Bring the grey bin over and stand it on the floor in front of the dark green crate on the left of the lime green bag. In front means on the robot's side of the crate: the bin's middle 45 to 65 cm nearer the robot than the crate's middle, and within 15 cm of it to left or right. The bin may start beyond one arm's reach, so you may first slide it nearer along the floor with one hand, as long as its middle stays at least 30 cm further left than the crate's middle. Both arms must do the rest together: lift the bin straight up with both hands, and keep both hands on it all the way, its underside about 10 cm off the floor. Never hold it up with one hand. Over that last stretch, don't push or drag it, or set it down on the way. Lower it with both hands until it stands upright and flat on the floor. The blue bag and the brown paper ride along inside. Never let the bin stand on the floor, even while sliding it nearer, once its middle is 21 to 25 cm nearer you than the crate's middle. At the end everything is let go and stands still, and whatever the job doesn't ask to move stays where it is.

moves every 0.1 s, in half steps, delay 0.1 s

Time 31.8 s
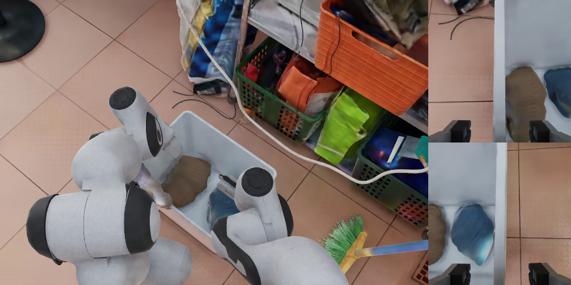C562 R522809366501599515579509439050e546695265 L458810418520597511577491437050e448693317

R503504497
R503504497
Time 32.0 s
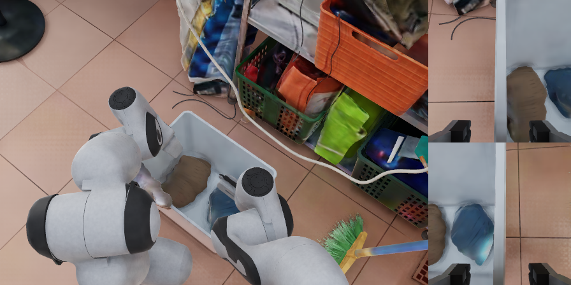C562 R522809366501599515579509439050e546695265 L458810418520597511577491437050e448693317

R501486496 L499482499
R501468496 L496464499
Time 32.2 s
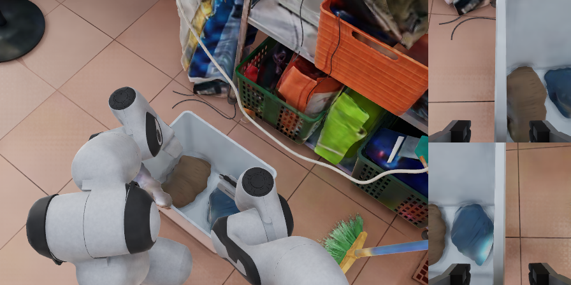C562 R522809366501599515579509439050e546694264 L458810418520597511577491437050e448693316

R501440493 L493438496
R497430492 L491428495
